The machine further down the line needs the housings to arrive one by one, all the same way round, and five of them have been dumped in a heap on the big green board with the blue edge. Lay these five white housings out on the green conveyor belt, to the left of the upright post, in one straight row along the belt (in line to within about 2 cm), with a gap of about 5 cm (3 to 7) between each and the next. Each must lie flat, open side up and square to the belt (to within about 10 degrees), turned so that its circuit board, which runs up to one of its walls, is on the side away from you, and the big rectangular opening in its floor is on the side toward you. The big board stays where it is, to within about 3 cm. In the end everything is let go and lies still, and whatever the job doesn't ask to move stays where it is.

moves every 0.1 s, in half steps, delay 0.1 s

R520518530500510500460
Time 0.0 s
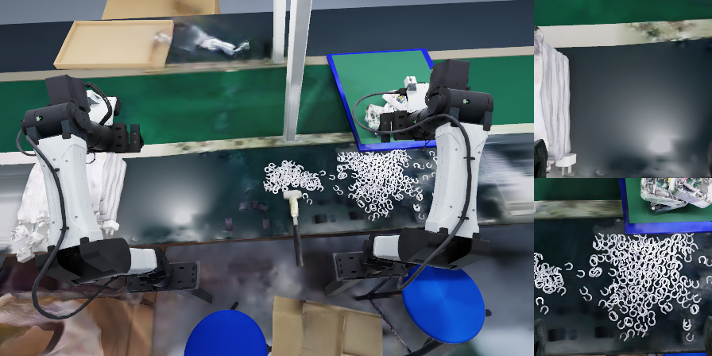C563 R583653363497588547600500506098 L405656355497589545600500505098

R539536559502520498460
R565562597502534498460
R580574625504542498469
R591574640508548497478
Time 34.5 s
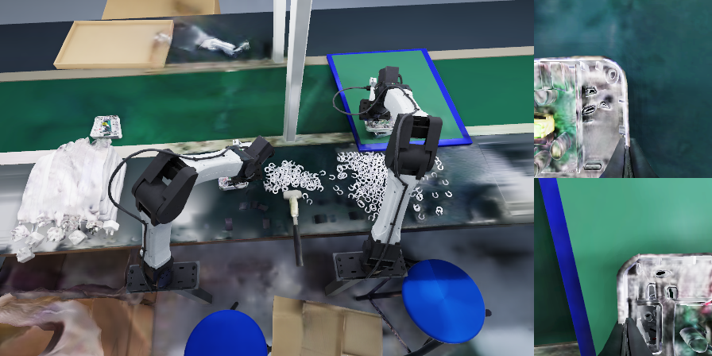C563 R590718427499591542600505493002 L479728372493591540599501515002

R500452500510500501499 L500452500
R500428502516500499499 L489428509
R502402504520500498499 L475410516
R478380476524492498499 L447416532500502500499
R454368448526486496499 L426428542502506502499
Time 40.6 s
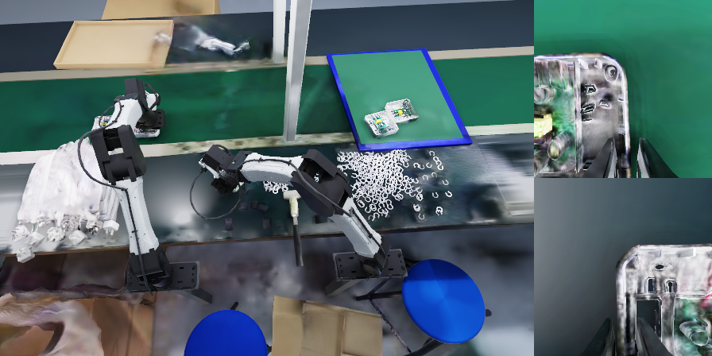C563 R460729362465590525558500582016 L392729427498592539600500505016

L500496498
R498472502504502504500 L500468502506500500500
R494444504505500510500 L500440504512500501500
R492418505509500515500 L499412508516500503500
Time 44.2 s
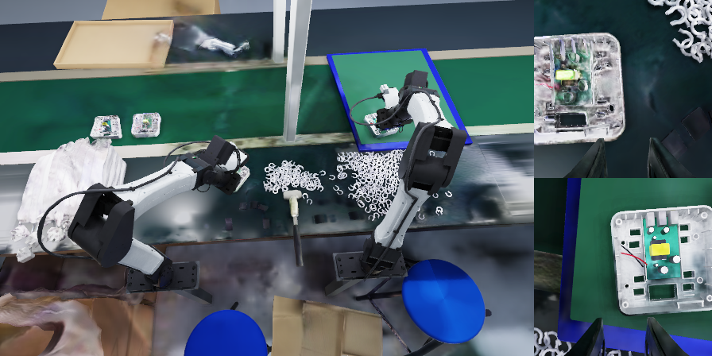C563 R598709411490591540597500524027 L471711357527591533580498441027

R489482507 L498488504504496500500
R491484507 L498494502
R494486506
R494492502
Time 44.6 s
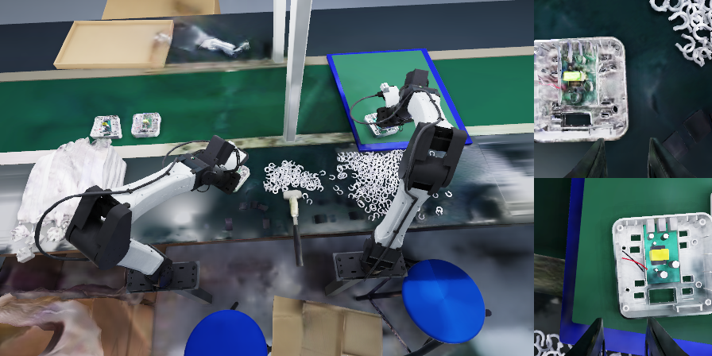C563 R598707412489591541597500524027 L471710357526590535581499442027

R494496498
R494498498
R496498498
hold
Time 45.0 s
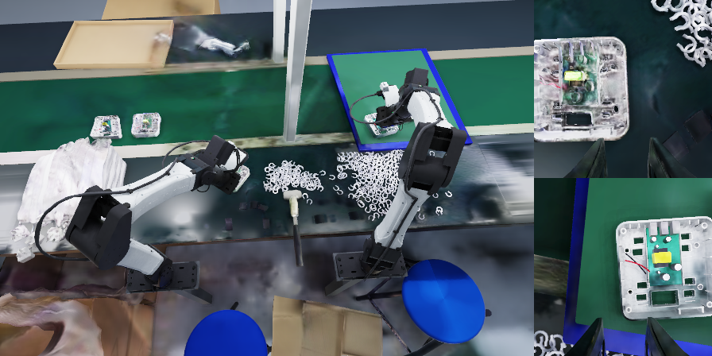C563 R597707412488590541597501525027 L471710357526590535582499442027

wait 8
R495514518504496498500 L513512519502500498500
R489530535508494497500 L523524536506500496500
R482548549510492497500 L534540551506498494500
R482570555510492497500 L539550561508498495500
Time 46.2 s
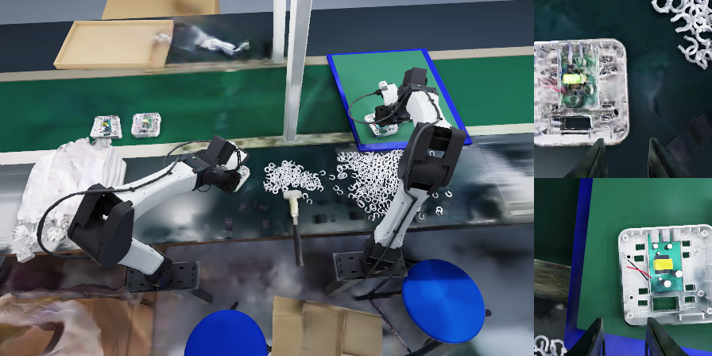C563 R596706414489589544596499526027 L471712358526590535582499442027

R487592539502494500500 L536554553504498496500
R494602526496496500500 L528554546502498498500
R501588510492498501500 L521544534
R502576504492498501500 L514536523500498500500
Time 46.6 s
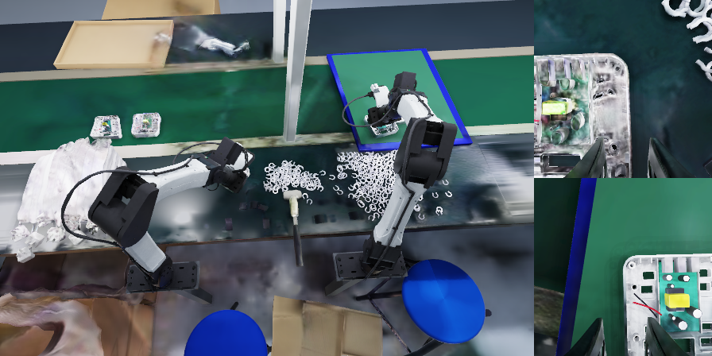C563 R594715420488588545596498529027 L475722363525591533582499443027

R500564498492498501500 L509530515500498500500
R500560496490498501500 L505530510498498502500
R500552494492498501493 L505524510498500502492
R501548492492498501493 L505518510500500502492
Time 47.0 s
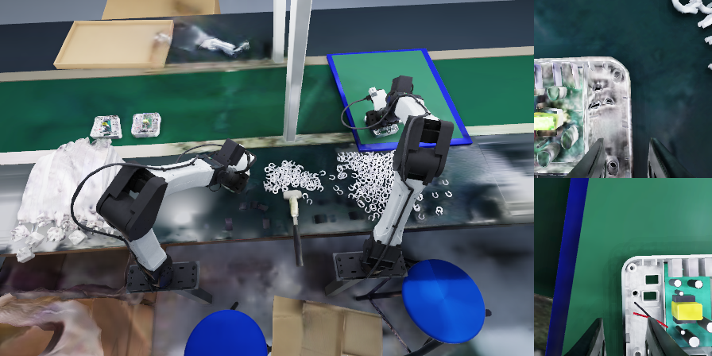C563 R594720421487589543596499529026 L475726364524592532582499443026

R500538494494500502495 L505510510500500500495
R500536494494500502500 L507508513
R500536494494500502500 L507508513
R500536494494500502500 L505508510
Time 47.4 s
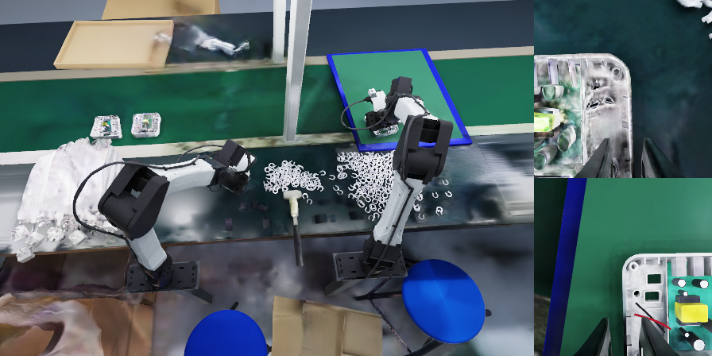C563 R594721420487589543596499530020 L475727364523592532582499443020

R500532494494500502480 L503508508502500500480
R500524494496500502480 L502504506502500500480
R500510496498500500494 L502500504502500500494
R498508496
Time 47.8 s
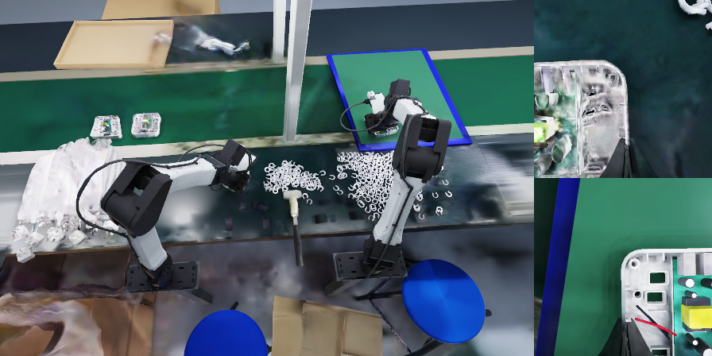C563 R594724420487590542596500529002 L476727365523592532582499443002

R498508496
R500508496
R500482498504500500499 L500476500
R502456502510500499499 L500452500
R502430504514500497499 L495430508500498500499
R501404508520500496499 L487416513500496500499
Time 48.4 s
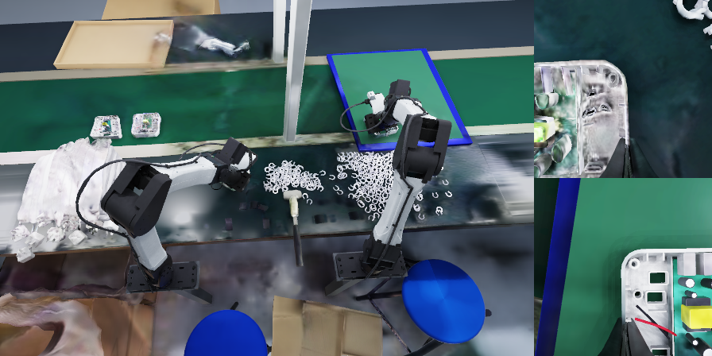C563 R594724420487590542596500530002 L476726366523592532582499443002

R479374490525500494499 L470422528500490498499
R458346475533498493499 L455438539500486500499
R421360440529500494499 L440460547498480502499
R394388421525500494499 L438474549496480502499
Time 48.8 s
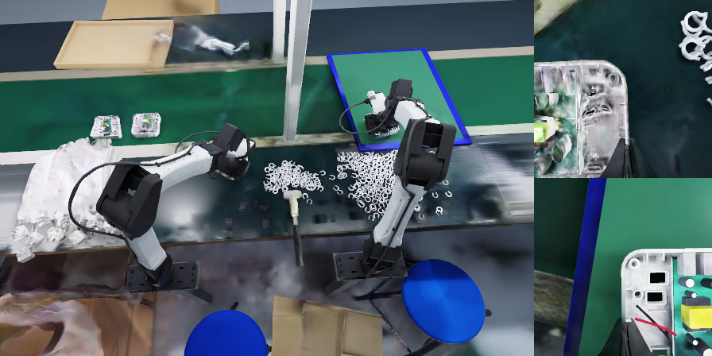C563 R590716414487588545595498531002 L474716372522591535585499447002

R381424402516504495499 L442486552496482502499
R386446397510506497499 L444498554494482502499
R391450401510510497499 L444502554494482504499
R393448405512514497499 L446500554496482502499
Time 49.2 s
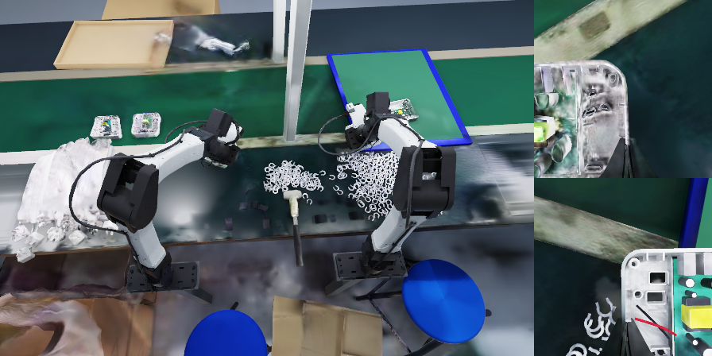C563 R568710394485588545593497536002 L466713383518591537591499458002

R385450413512514499499 L445498556496482502499
R378456414510516501499 L443500556498482502499
R373466426508518501499 L443502558496482502499
R369472431506522500499 L443504556496482502499
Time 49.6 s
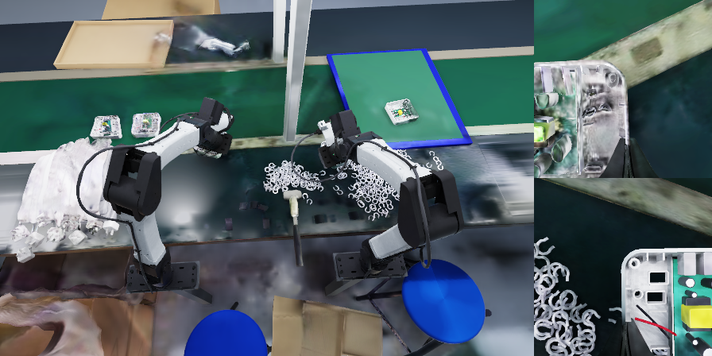C563 R544708377484589543592497540002 L459713393514591539594499467002

R364478449506524500499 L443504556496480502499
R360480465506526500499 L444504554496480500499
R350480492508526503499 L444506554496478500499
R343476506512524505499 L441506556496478502499
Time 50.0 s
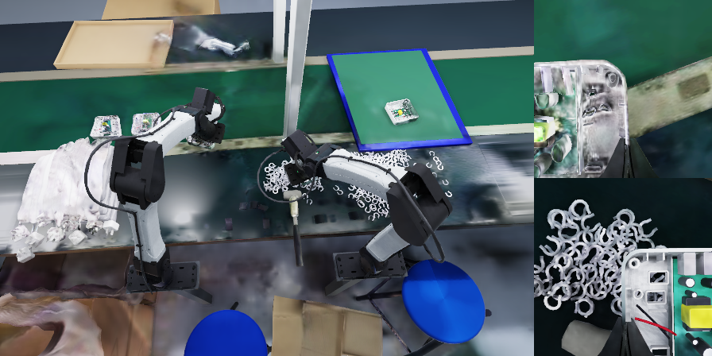C563 R518712364486591539591497541002 L451714404511591540597499475002

R338476519511522507499 L441508556496478502499
R338478525509520507499 L440508553496476502499
R337480529508520507499 L438510551494476502499
R337482527508518505499 L436510551494476502499
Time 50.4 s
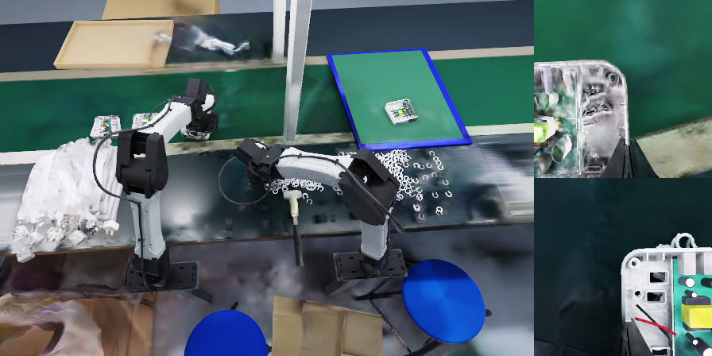C563 R489715364486591538592498538002 L444716415508591542599499485002

R346490524506514502499 L436512551494476502499
R356496519506512500499 L436512549494476502499
R407504515506512498499 L441512541492478503499
R449508512506512496499 L445512534492478503499
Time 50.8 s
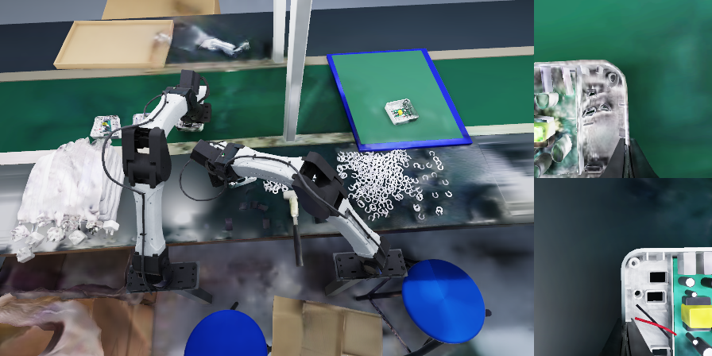C563 R460720366484591538593502536002 L437717426504590543600498495002

R491496509506510494499 L459510515492484503499
R499478514508510497499 L470510498492488501499
R501464518512508501499 L477508488492492501499
R496456520514506503499 L481504488494494502499
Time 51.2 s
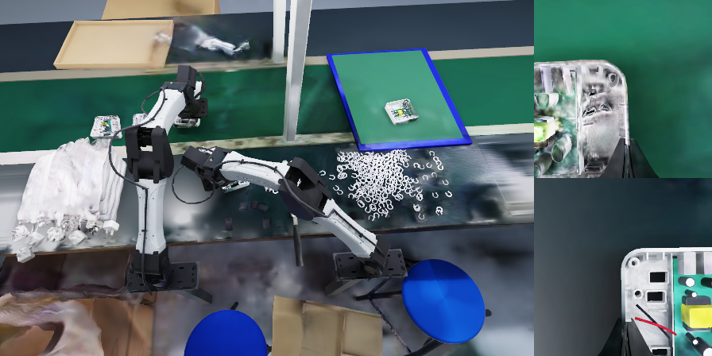C563 R457726365487593535594500534002 L433718431501591542600498501002

R497458518514506503499 L481502492494494502499
R497458518512506503499 L481502492496494502499
R497458518512506503499 L482502495496494502499
R497462516512504503499 L483504493496496502499
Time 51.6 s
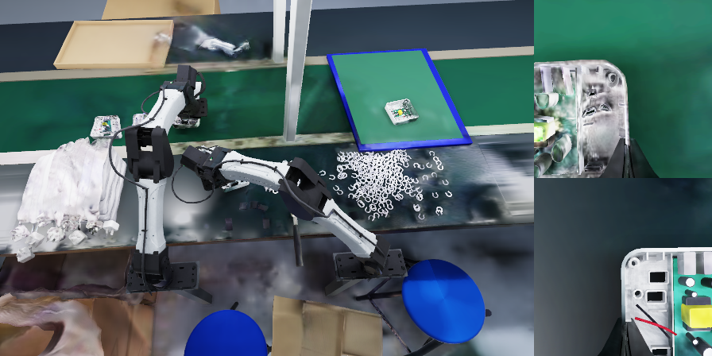C563 R456724366488592537594499534002 L432718431501591541600498502002

R499474510508504501499 L489504493
R502482504 L494502498
R498484502
R498490500
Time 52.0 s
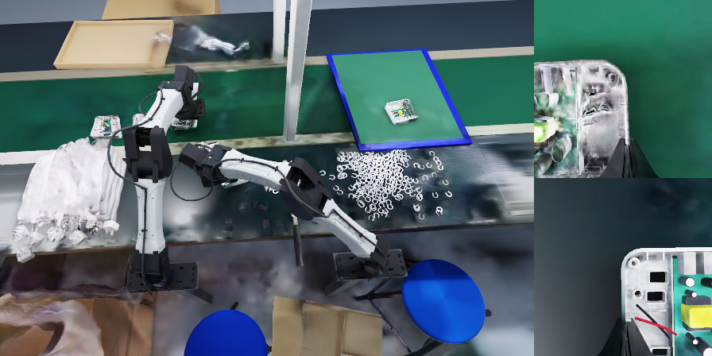C563 R456721368489591540595498531002 L430719430499592539600499504002

R498494498
R498494498
R498494498
R498494500
R498494500
R498494500
R498494500
R498496500
R498496500
R498496500
R496520504 L502524498500502500499
R495546508 L502550496500506500499
R495556508 L502560496
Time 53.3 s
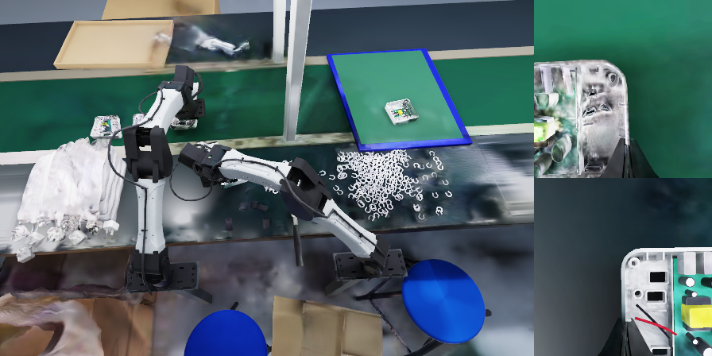C563 R456721368488590541595498531002 L430720430499592540600499504002

R502564504 L502560494
R504556502 L504534502
R504548502 L504516504
R506542502 L504508502
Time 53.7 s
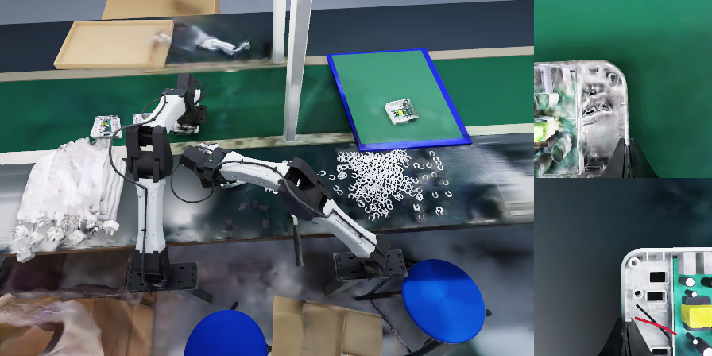C563 R455724368486590542595500531002 L430727429499592539600500503002

R508542501 L502510498
R510542499496498494515 L502512494500504500515
R510544499496498494515 L502512494500504500515
R510540499496498494512 L502508494498502500512
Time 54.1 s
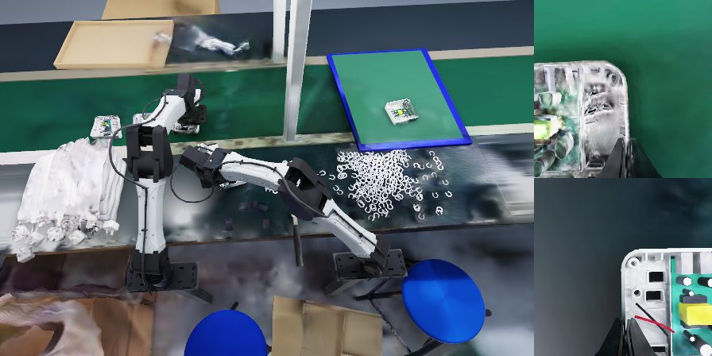C563 R455725369486589542595500531010 L430727430499592540600500503010

R506532498496498496500 L502498498
R504526496 L502494500
R504520496 L502494500
R500484500500500502500 L502470502506500498500
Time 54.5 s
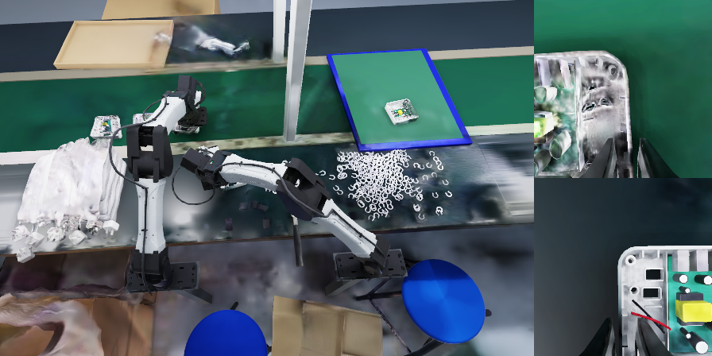C563 R455728368486590542595499532016 L430729429499592539600500502016

R494448504503500508500 L502446506510500499500
R492418505507500515500 L501422508516500499500
R487392507509500519500 L501400510520500498500
R522368506512508523500 L504386506522500498500
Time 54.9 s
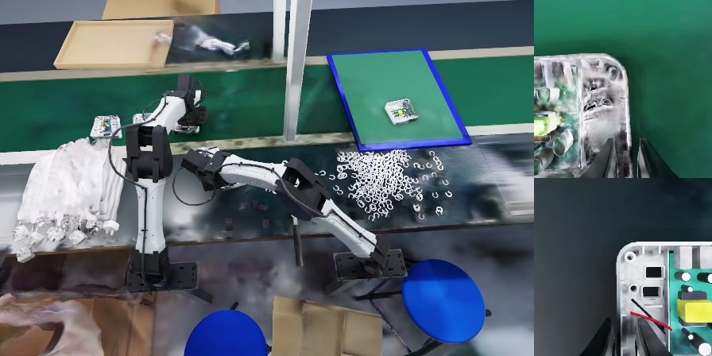C563 R455728368486590541595499533016 L430726429499591541600500502016

R556356504514516523500 L506384502522498498500
R610376501513530517512 L514408477516498497512
R638400507513540513512 L520432455508494499512
R660430507511546507506 L525452438502492498507
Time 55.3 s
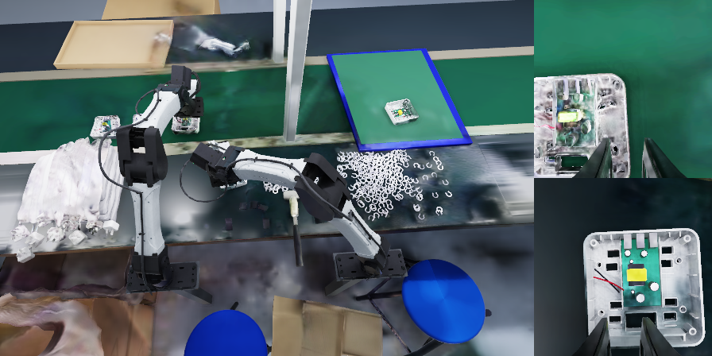C563 R467715366485589544596503527024 L430713428500588548600499502024

R666446505512548503500 L533458436502492496500
R666450507512550503500 L533462434502490496500
R666448509512550503500 L527464436502488498500
R667448517512552503500 L523466440504488498500
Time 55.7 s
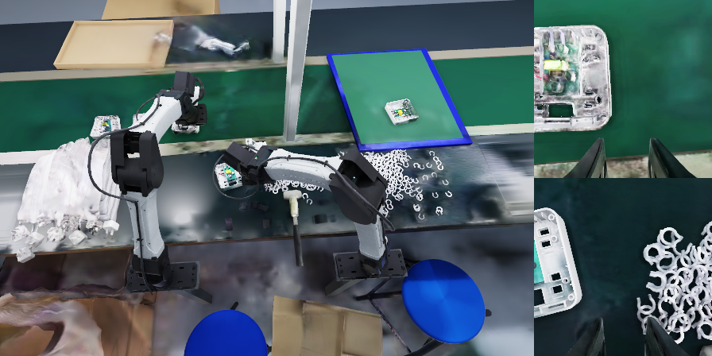C563 R495712364498589546600499506027 L435710417501589545600498503028

R673452522512552501500 L523468438504488498500
R676458530512552499500 L523472436502486498500
R678464534510550497500 L525474436504486498500
R673464544510550495500 L525476436504486498500
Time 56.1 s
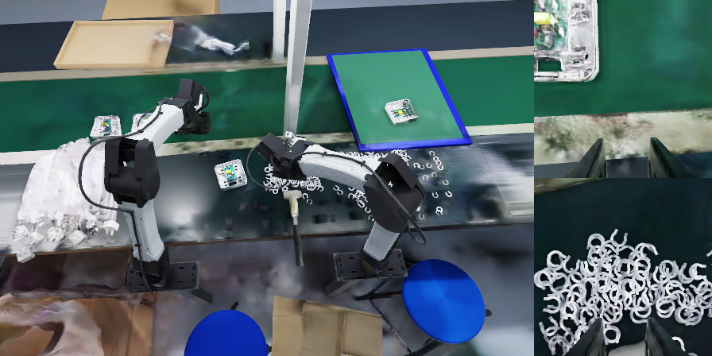C563 R522709368511588546598498480027 L439709406500590543600497506028

R670466552508548495500 L523482434504486498500
R666466559509546493500 L521482435504486498500
R666468563509544493500 L521484435504486498500
R657468571509542491500 L521486435506486498500
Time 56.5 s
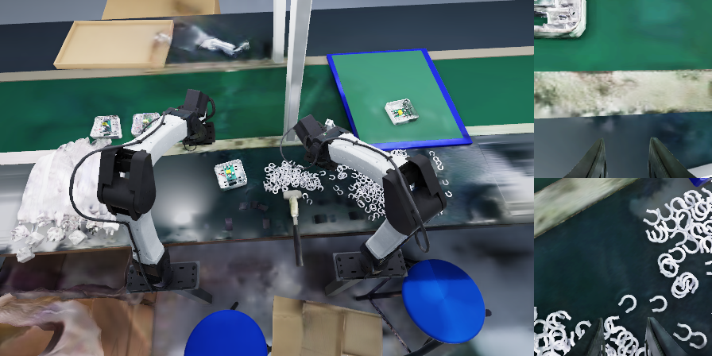C563 R550708377525587542588497453027 L444709395499591542600497509028

R650466582511540491500 L523486436506484498500
R643466598511540491500 L521488435506484498500
R640468603511540491500 L521490437506484498500
R640468603511540489500 L519492435506484498500
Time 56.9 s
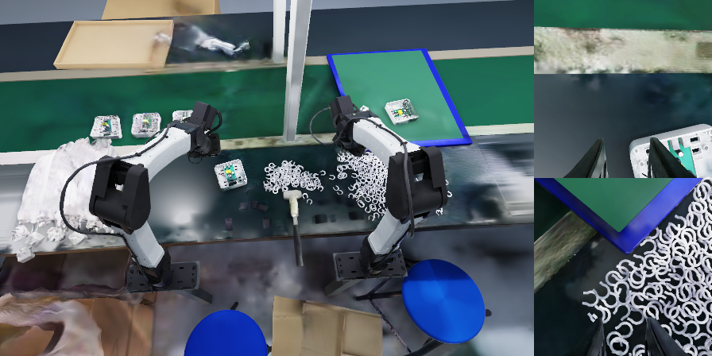C563 R575707389537586535573496432027 L449709384499591541599496512028

R642468602509540489500 L517494435506484498500
R643470598507542489500 L517496435506484498500
R645472594503542488500 L517496435506484498500
R636484587501540488500 L517498435508482499500
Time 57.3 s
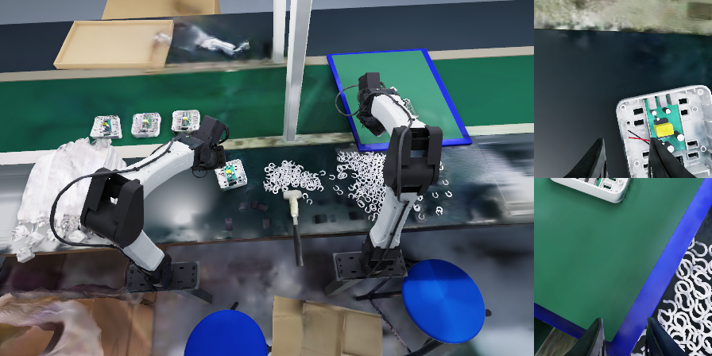C563 R598705408547584529556497417027 L453710372498591542599495514028

R626494582499538490500 L517500435508482501500
R590508557497528492500 L513500441508482501500
R557514537496520494500 L508498448506482500500
R528506506494512494500 L497496468506484500500
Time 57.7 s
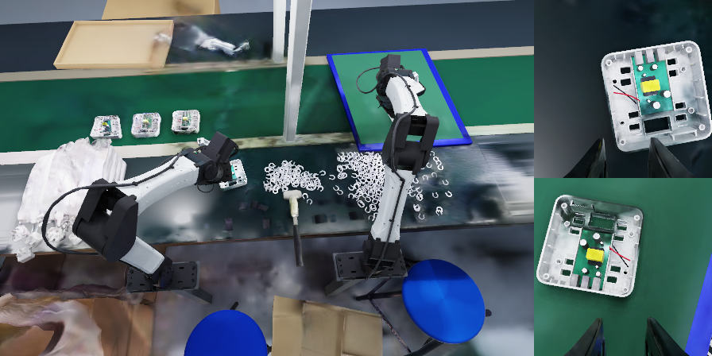C563 R617708424553582521541497409027 L458711362498590543598494517028

R512492501498508494500 L491494481504486500500
R508480497500506494500 L485496489504488502500
R508476499502506494500 L487496491504490504500
R508476501502506494500 L487496491502494504500
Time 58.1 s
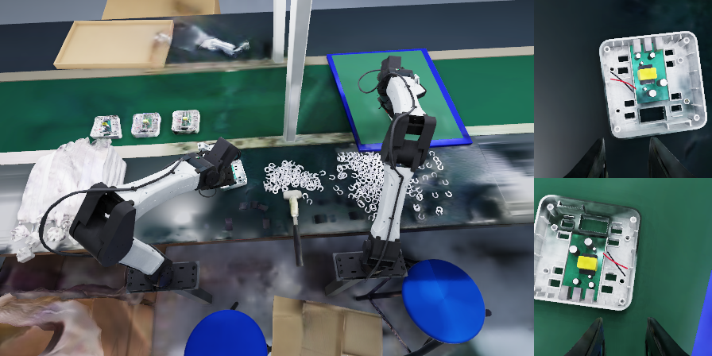C563 R618711425553583518539495408027 L459711360497590544598493521028

R508480499502506494500 L489494491502494504500
R508482497500506494500 L489494491502494504500
R508482497500506494500 L489494493502494504500
R506484498502504494500 L489496493
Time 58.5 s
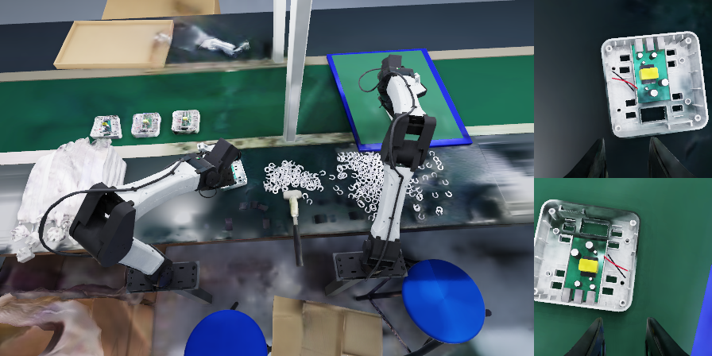C563 R619710425554582518538495408027 L459710359496589545597493522028

R504490498 L491500493
R502496498 L492502493
R500496498 L496502496
hold
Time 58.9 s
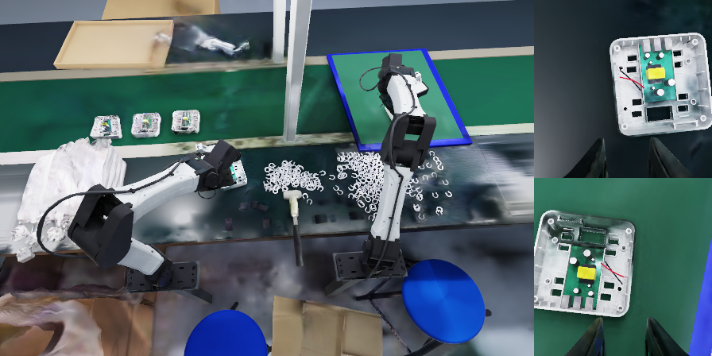C563 R620709425556581517537494407027 L458710359494589545597494524028

hold
R498496500
R498492504
R498490504
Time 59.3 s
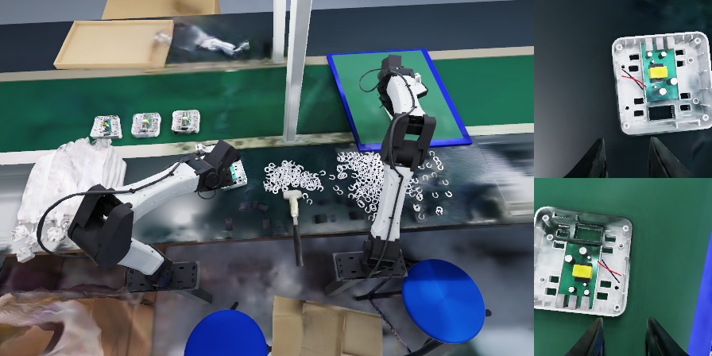C563 R620710424556581516537493407027 L458710358494589545597495524028

R498488504
R498488502
R498488502
R523498508508504499500 L494514520502496498500
R547508514512510495500 L487530539502492498500
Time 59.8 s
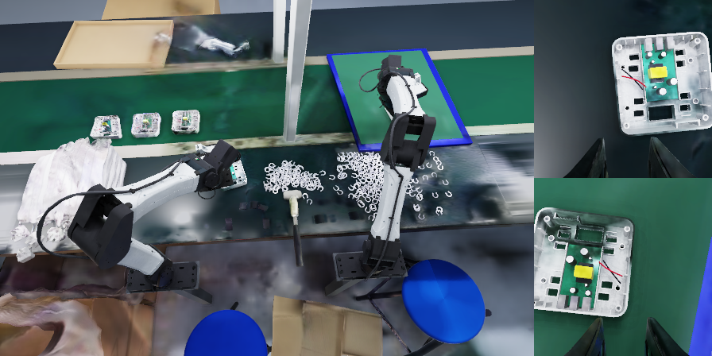C563 R620710425556581517537494407027 L458710358494589545597495524028

R569520519517516493500 L482546553502488498500
R585532519519520491500 L477560560500486500500
R575560514511518493500 L484570547496490502500
R555588510502514494500 L493574536494496504500
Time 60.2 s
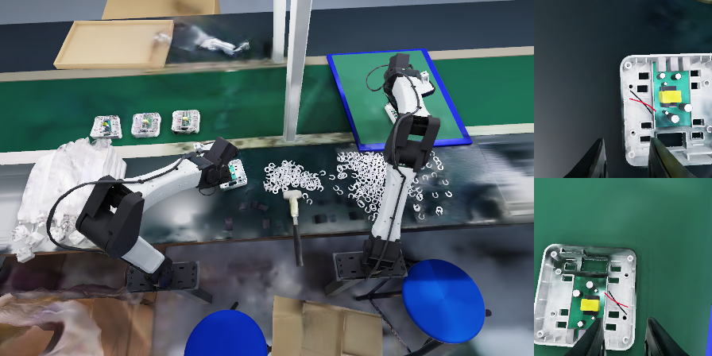C563 R627708427560577522531503405027 L455716364491589544595495530028

R528602506492508499500 L500564522494500504500
R510600501488504501500 L501554514494502504500
R504582496488502501500 L499542508494502504500
R504564498490502501500 L500540506494502504500
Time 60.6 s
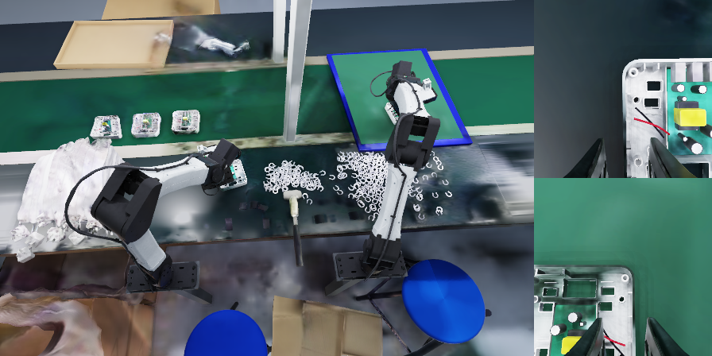C563 R632717428562576519527502404027 L455724366488590541595498531028

R504552498492502501493 L498532504494500504492
R502548496492502501493 L498524504496500502492
R502542498494502502495 L498516504498500502495
R504536498 L498514506
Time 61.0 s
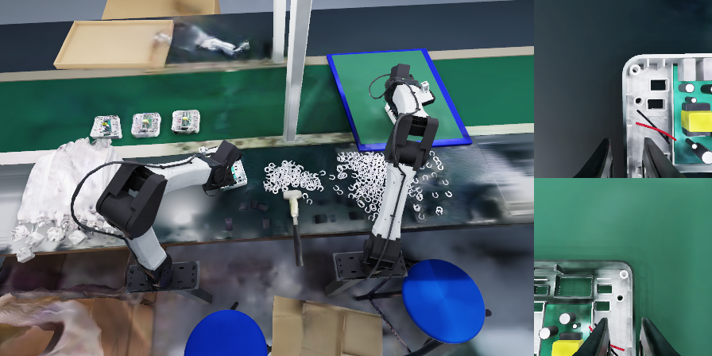C563 R632720428562577518527500404021 L455727366487591539595500531020

R504536498 L498514504
R504536498 L498514504
R504532498496500500480 L498512504498500502480
R504520500498500500480 L498508504498500500480
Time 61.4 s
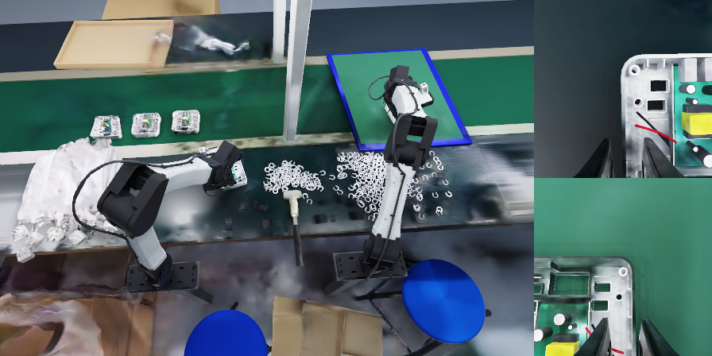C563 R632723428561577516527499404013 L455728366487591539595500531014

R504504500500500500494 L498502504500500500493
R502504498
R500504498
hold
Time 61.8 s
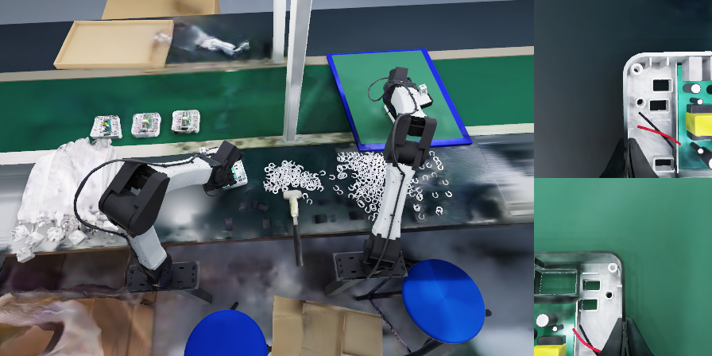C563 R632724428561577516527499404002 L455728367487591539595500531002

R500478502504500498499 L498478500
R500452504508500497499 L498456500
R502426506514500497499 L494426520498504500499
R503402508518500495499 L495400542
R473378492522482496499 L491404594504512496499
R440358473526464496499 L486422627504518494499
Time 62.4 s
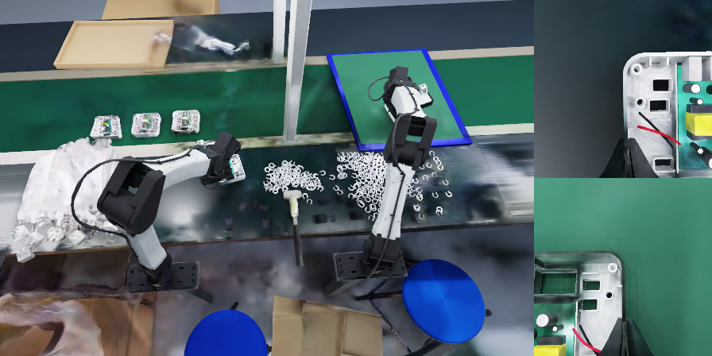C563 R632722428562577517527500404002 L453721372485592537595502531002

R398372448524440498499 L480460647500524496499
R365388455526422500499 L480494649494528500499
R341420453524408502499 L484510651492532499499
R332444449520400504499 L490506658496534498499
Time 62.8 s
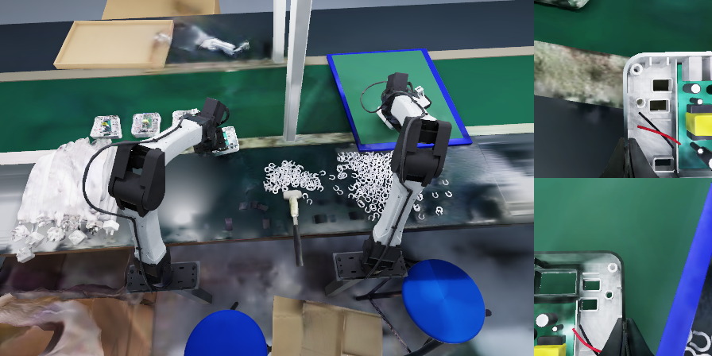C563 R618711413555577533550501414002 L447716397488591540597501526002

R328454442518396503499 L492500656500532496499
R326450438518394503499 L495500644500530496499
R322448438518392503499 L500498604498526496499
R319450433518392503499 L507498569496522496499
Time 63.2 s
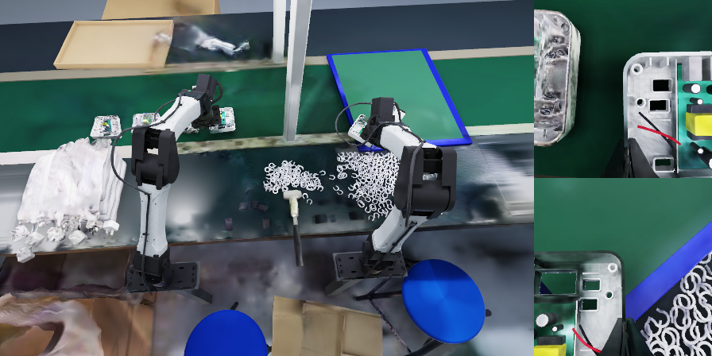C563 R592710398531579553585503447002 L442720425492591542599502515002

R313460429514392503499 L512496521492516495499
R309468423512392503499 L518490501494512496499
R306476422510392503499 L519488493496508494499
R306482420508392503499 L518486497500506494499
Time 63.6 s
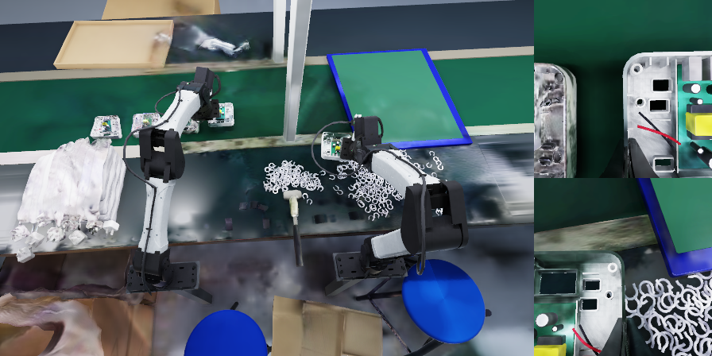C563 R565707385499578563600504497002 L441721431494592539600503509002

R303488426506392504499 L518482503502504494499
R303492430504392504499 L516482505502504494499
R300496444504392504499 L516482505504502494499
R295496460504394504499 L514486505504502494499
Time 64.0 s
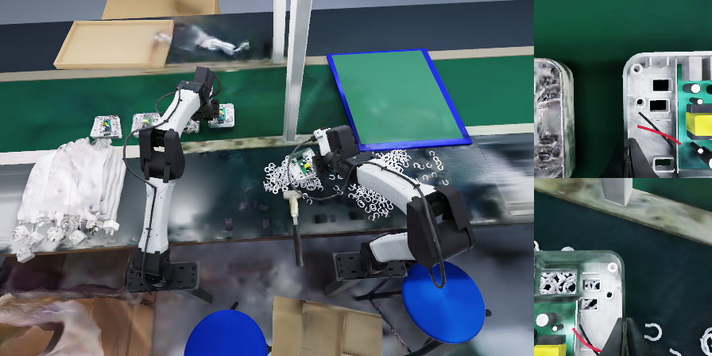C563 R535708374468579553587502548002 L442720430495592538600502508002

R290490491508396507499 L510494501
R291484510509398511499 L506494502
R295488526509402513499 L502494502
R301492530505404510499 L500494502
